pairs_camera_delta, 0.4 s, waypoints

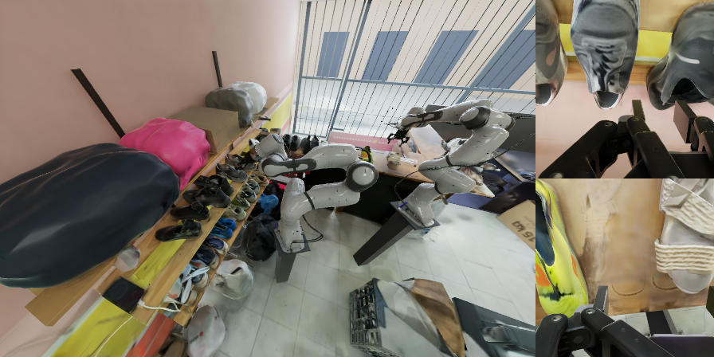R 1185 -316 1429, 1 72 70, 87 34 -36, 89. L -188 -77 962, -71 35 61, -27 66 -70, 36. Camera 968, 0 -73 -69

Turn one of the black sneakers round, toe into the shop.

R: position x=+3 y=+3 z=-5 rotation rx=-0.7 ry=-0.3 rz=+0.3 | L: position x=-1 y=+4 z=+4 rotation rx=-0.3 ry=+0.6 rz=-0.3 grip=+1
